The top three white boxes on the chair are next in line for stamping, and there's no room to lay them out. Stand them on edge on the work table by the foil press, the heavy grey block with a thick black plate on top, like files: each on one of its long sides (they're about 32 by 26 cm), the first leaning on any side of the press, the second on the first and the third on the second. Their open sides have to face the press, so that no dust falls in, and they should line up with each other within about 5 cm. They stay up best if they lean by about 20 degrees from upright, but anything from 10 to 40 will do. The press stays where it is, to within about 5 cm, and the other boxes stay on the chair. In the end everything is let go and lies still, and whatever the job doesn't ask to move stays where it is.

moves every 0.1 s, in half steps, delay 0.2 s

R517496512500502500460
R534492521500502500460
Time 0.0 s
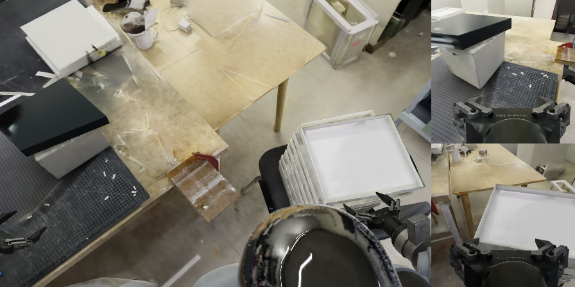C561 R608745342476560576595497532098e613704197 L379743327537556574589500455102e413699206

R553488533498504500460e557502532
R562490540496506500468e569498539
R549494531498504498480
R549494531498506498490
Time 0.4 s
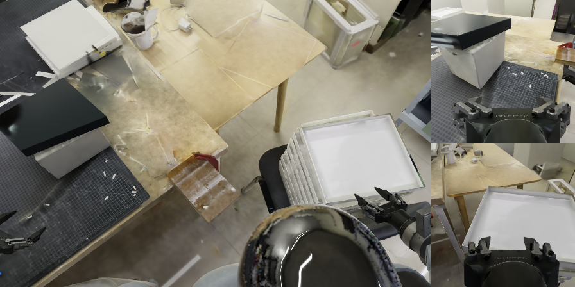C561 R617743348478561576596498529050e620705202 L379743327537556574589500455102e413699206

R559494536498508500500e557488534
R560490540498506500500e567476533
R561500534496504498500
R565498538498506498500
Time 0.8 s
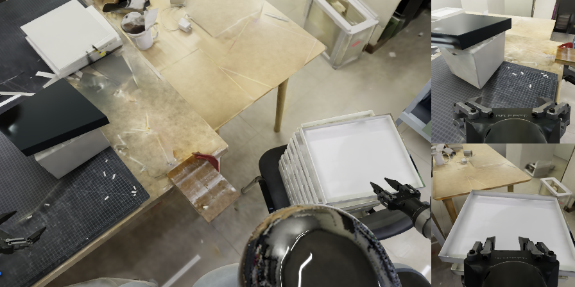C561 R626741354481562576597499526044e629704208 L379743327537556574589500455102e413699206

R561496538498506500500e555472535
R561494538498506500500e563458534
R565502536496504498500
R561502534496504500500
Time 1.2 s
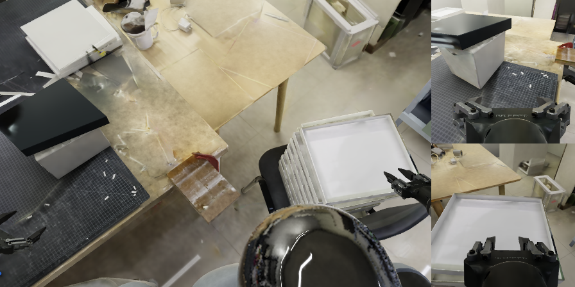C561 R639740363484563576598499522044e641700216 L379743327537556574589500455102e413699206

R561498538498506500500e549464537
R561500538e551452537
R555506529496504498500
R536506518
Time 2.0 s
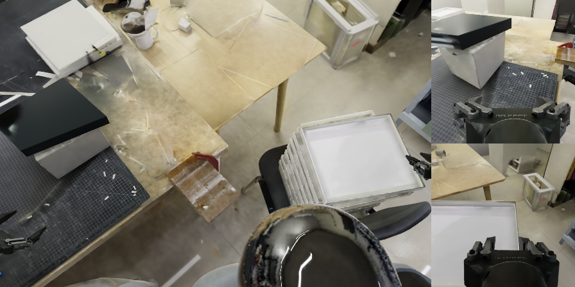C561 R656740374487564576598499518044e654688227 L379743327537556574589500455102e413699206

R521502510e519464516
R515502510e521458514
R514504505
R514502505
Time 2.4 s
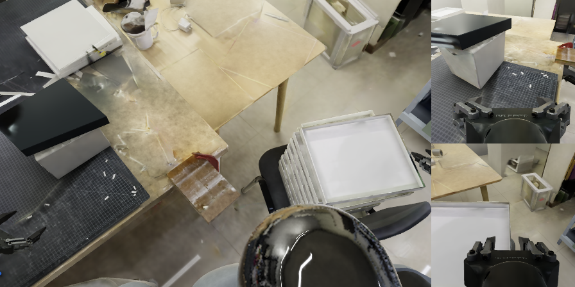C561 R660740376487564576598499518044e658682230 L379743327537556574589500455102e413699206

R511500507498502500500
R511500507e513470511
R509500507e515464511
R510504501
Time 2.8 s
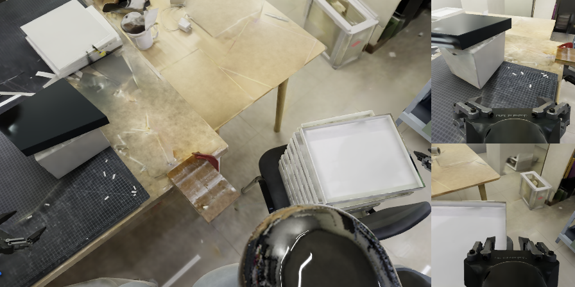C561 R661740378487564575599500517044e660678232 L379743327537556574589500455102e413699206

R504502498
hold
hold
hold
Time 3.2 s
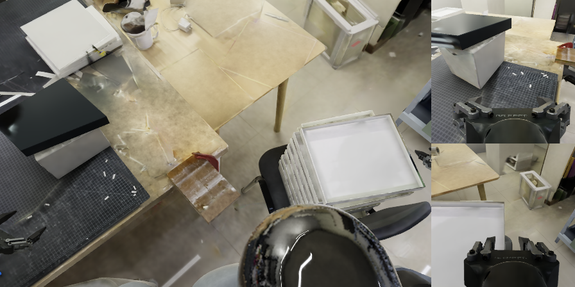C561 R662741378488565575599499517044e662674236 L379743327537556574589500455102e413699206

hold
R494516522
R486532541
R486548541500500500500
R491552529
R496550520
R496538516
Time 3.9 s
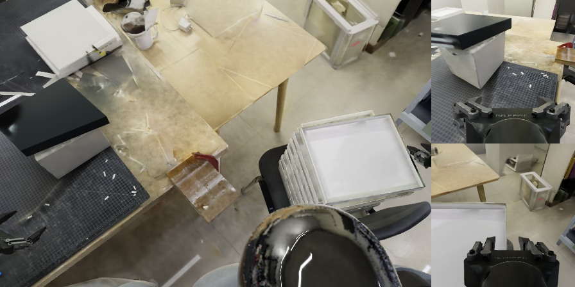C561 R660748385488564576599499516044e664673242 L379743327537556574589500455102e413699206

R499530510
R501526506
R502522504
R502518504
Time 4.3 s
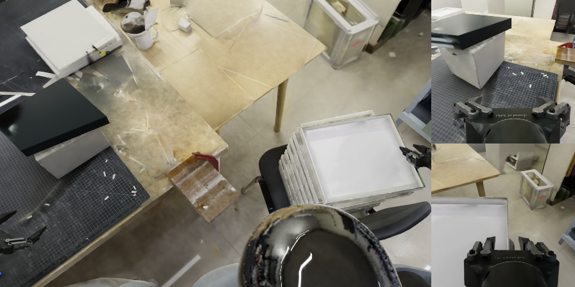C561 R659755388488564575599499517044e666670248 L379743327537556574589500455102e413699206

R502514504
R502512504
R502512502
R502512502
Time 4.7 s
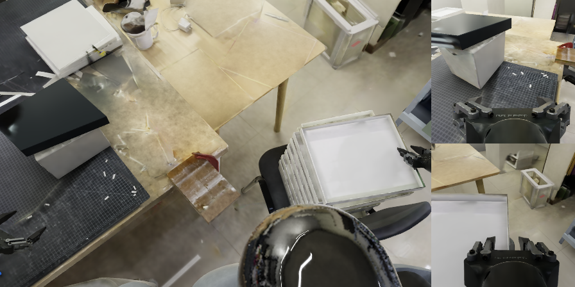C561 R659757389488565575599499517044e667668251 L379743327537556574589500455102e413699206

R502512502
R502506502500502500460
R504502500500502500460
R502500500500500500467e501492506
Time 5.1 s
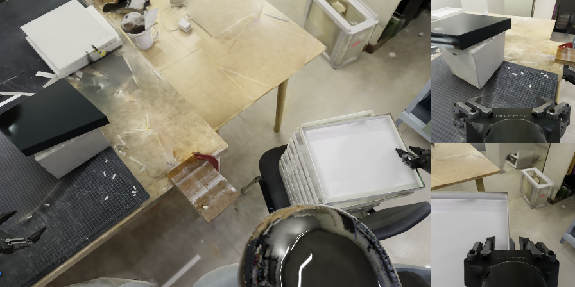C561 R659759389488565575599499516033e667667253 L379743327537556574589500455102e413699206

R500500500500500500486e501492506
hold
hold
hold
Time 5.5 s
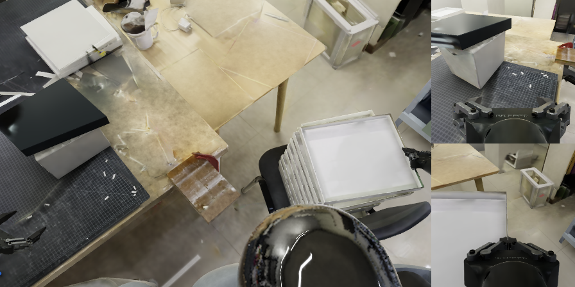C561 R659759389488565575599500516002e667667253 L379743327537556574589500455102e414699206

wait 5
R498482502 L506496505501502508460
R495464506500502502499 L509492509505506515460
R482448520499508508499 L523484516506510521469
R469440533497512510499 L526482521508510523489e500474478
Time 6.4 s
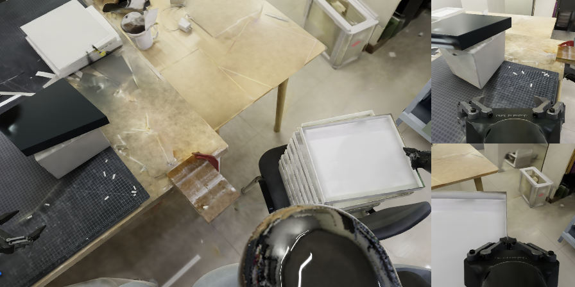C561 R659756389490566575599500513002e667667252 L380743329535557574588507453068e414698205

R467446533499508508499 L527482517506508519500e498470480
R458452538501504506499 L534482519504508517500
R452462544499506506499 L545474531506510519500
R441458551500504504499 L553468535508512519500
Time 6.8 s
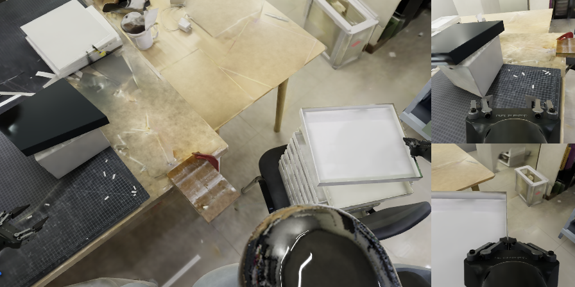C561 R655748394492567574600505506002e667666254 L384740332531558575584520450062e414696202

R459472532 L536478522505508513500
R459476530500500502499 L538480522505508511500
R452478538498504504499 L547476531505510513500
R439466550 L561472536507512515500
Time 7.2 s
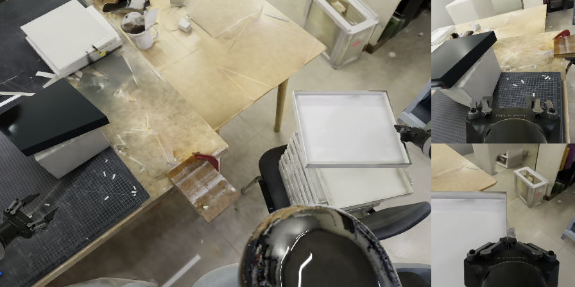C561 R646742403494568573600508501002e668658265 L394734338530559576577532445062e415696202

R457478532 L542480526505508511500
R459486528500500502499 L544482524505508509500
R450484535 L551478531507508511500
R437474544 L565472534507512511500
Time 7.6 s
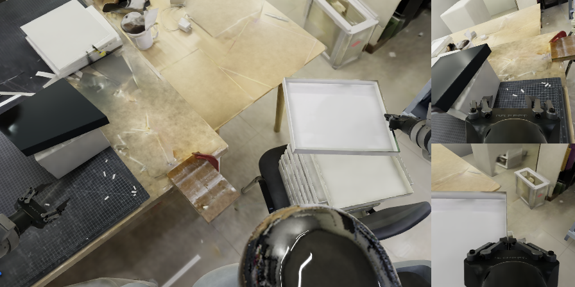C561 R639738409494568573600509500002e667650275 L401731343529558576572539443062e414696203

R455480530500498500499 L544480522503508506500
R457482528 L544482524505508507500
R451482533 L553482529507508509500
R440472542 L567476535507512511500
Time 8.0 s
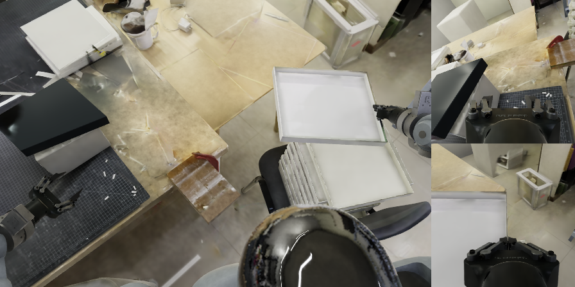C561 R628735416494568573600509499002e664642287 L412726350530557577565547440062e412696205

R461482528 L544484520505508507500
R463484527 L544484520505508507500
R457484530 L556484528507508509500
R440474536 L569476533509512509500
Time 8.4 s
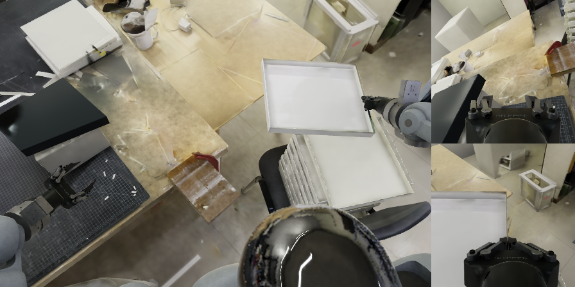C561 R620732422494568573600509499002e660638295 L422722355531555577559553439062e410695208

R461482524 L546486519504508504500
R466484523 L544488518503508506500
R459484526 L556486526507508509500
R445476533 L572482529509512507500
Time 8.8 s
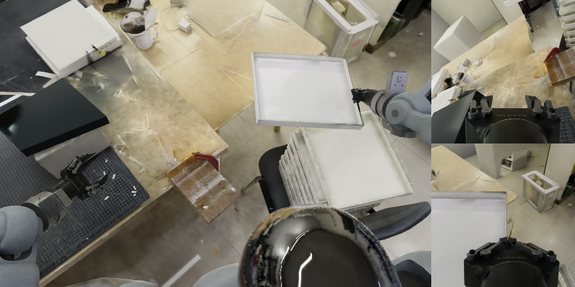C561 R613729426494569573600509500002e657635301 L430720359533554578553557438062e407695211

R464484523 L547488517506508505500
R468486519e488502521 L545490516506508505500
R462486522502498500499e486500525 L558488524507510507500
R447480527 L572486527509512509500
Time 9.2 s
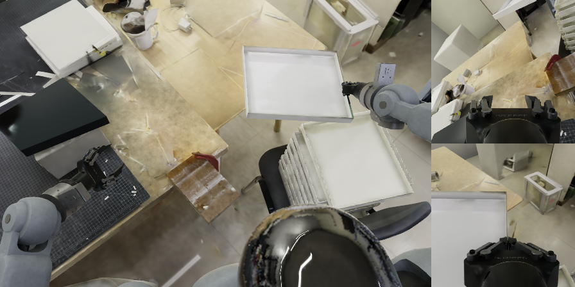C561 R605727431494568573600509500002e652634308 L443717365535551578546564438062e403693217

R466484519 L545490516506508505500
R470486515502498500499 L547492515506508503500
R466486519 L558492522510510505500
R454480522502496498499 L572490523511512507500
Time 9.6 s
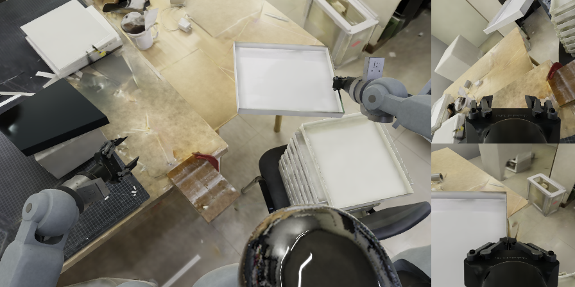C561 R598725434493568573600509501002e649633313 L453714370538548579540569439062e398691223

R468484517 L547494515508508505500
R471488513 L547496513508508505500
R467488513502498500499 L558494520509510507500
R456482516 L572494521511514507500
